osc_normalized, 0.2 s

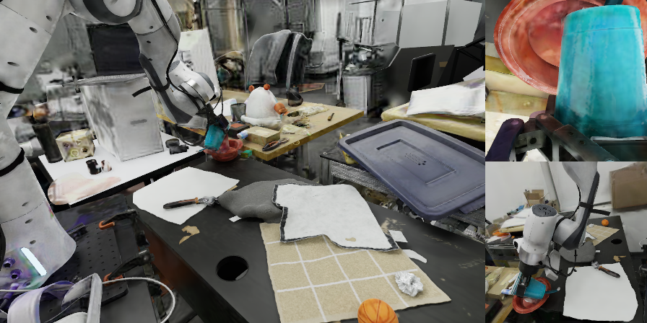R 619 380 114, 49 25 -84, -47 88 -1, 82. Camera 205 -639 480, 41 81 -43, 87 -49 -9

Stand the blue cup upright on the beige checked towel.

[0.041, 0.021, 0.049, 0.000, 0.000, 0.000, -0.89]
